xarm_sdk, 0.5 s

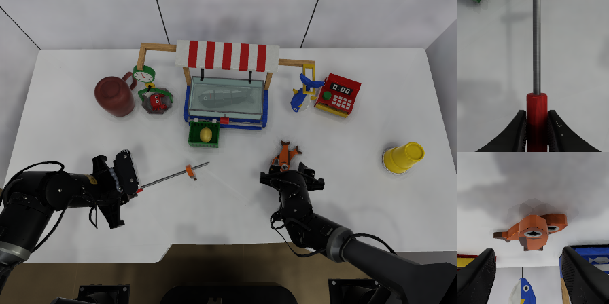R 318 -153 49, 70 -9 -71, 13 99 0, 54. L 248 214 123, 16 -27 -95, -94 -33 -7, 16. Camera 127 2 757, 31 -1 -95, -2 -100 0
right.set_servo_cartesian([318.3, -153.1, 48.9, -179.8, 44.6, 172.7])
right.set_gripper_position(459)
left.set_servo_cartesian([248.0, 213.5, 122.7, -176.1, -18.1, -71.9])
left.set_gripper_position(135)

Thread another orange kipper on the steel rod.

right.set_servo_cartesian([338.3, -152.2, 32.4, -180.5, 45.0, 172.7])
left.set_servo_cartesian([248.1, 213.4, 122.9, -176.0, -18.1, -71.9])
left.set_gripper_position(0)
